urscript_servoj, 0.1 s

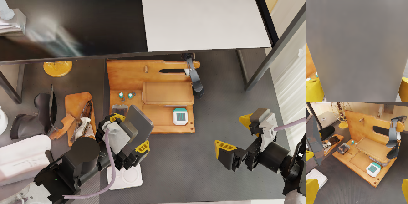R joints -32 51 46 -53 -64 -47, 232 -243 241, 67 64 -37, 64 -75 -14, 94. L joints -47 73 27 29 2 3, 263 -10 171, 64 -72 -29, -76 -65 -5, 78. Camera -2 0 889, 44 -8 -90, -4 -100 7
servoj([-0.5588, 0.8859, 0.7989, -0.9283, -1.1137, -0.8154]) # right
rq_move(1) # right
servoj([-0.8161, 1.2750, 0.4733, 0.5089, 0.0325, 0.0536]) # left
rq_move(43) # left

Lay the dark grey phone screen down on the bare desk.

servoj([-0.6789, 1.0621, 0.9042, -1.1297, -1.1799, -1.2627]) # right
servoj([-0.8430, 1.2784, 0.5582, 0.3833, 0.0455, 0.0974]) # left
rq_move(87) # left
